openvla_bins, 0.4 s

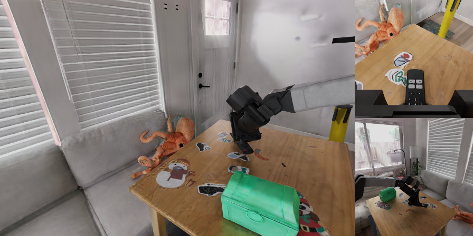R 236 88 627, 5 27 96, 100 -8 -3, 34. Camera 358, -8 -93 -36

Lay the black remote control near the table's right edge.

169 117 131 124 130 126 80
